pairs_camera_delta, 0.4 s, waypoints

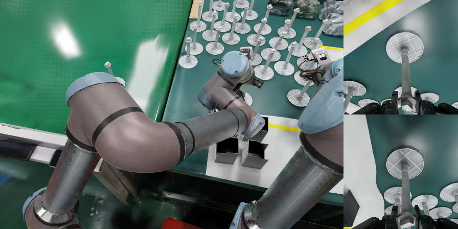R 574 -148 970, 24 -8 97, -94 -26 21, 28. L 319 -142 975, 45 2 89, -73 -56 38, 28. Camera 880, -4 -53 -85

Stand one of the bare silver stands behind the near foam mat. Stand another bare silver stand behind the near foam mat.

R: position x=-6 y=+4 z=-20 rotation rx=+0.3 ry=+0.0 rz=+0.0 grip=+38 | L: position x=-11 y=+1 z=-19 rotation rx=-0.3 ry=+0.2 rz=-0.1 grip=+37
